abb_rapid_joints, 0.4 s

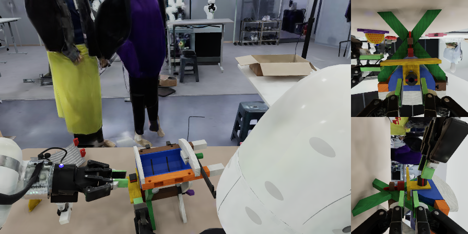R joints 75 17 -5 -138 -123 104 71, 385 84 97, 96 29 1, -1 0 100, 16. L joints -10 -7 0 -153 -105 114 -33, 439 131 135, 28 -93 -23, 96 29 -1, 32. Camera -90 -28 567, 90 3 -44, 3 -100 -2
T_ROB_R: MoveAbsJ [74.9,17.3,-4.7,-137.8,-123.4,104.1,70.6], vmax, fine, tool0;
T_ROB_R: g_MoveTo 15.8;
T_ROB_L: MoveAbsJ [-9.8,-7.0,-0.1,-152.6,-104.8,114.4,-33.2], vmax, fine, tool0;
T_ROB_L: g_MoveTo 31.7;

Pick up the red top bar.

T_ROB_R: MoveAbsJ [75.6,16.3,-4.0,-139.3,-122.3,103.2,70.7], vmax, fine, tool0;
T_ROB_R: g_MoveTo 15.4;
T_ROB_L: MoveAbsJ [-8.9,-8.2,0.8,-153.5,-102.8,113.4,-34.0], vmax, fine, tool0;
T_ROB_L: g_MoveTo 31.1;
